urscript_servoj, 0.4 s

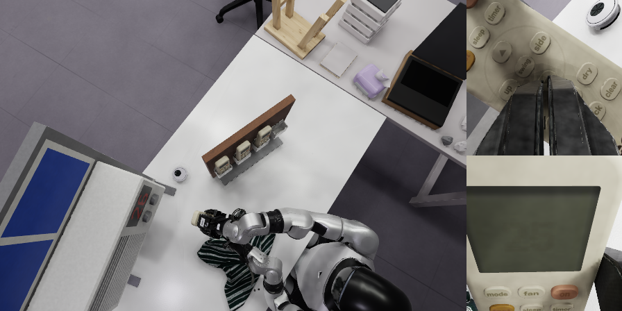R joints -98 0 35 67 86 61 -41, 424 61 205, 64 18 -75, 29 -96 1, 46. L joints -23 4 -33 -26 52 63 -27, 378 52 170, 96 -14 -25, -28 -66 -70, 0. Camera 352 8 1089, 12 -19 -97, -85 -53 0
servoj([-1.7155, -0.0027, 0.6060, 1.1664, 1.5058, 1.0596, -0.7226]) # right
rq_move(103) # right
servoj([-0.3997, 0.0626, -0.5727, -0.4528, 0.9110, 1.0979, -0.4662]) # left
rq_move(255) # left

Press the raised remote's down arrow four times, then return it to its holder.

servoj([-1.7156, -0.0021, 0.6054, 1.1664, 1.5058, 1.0627, -0.7208]) # right
rq_move(254) # right
servoj([-0.3942, 0.0604, -0.5725, -0.4745, 0.9084, 1.0881, -0.4647]) # left
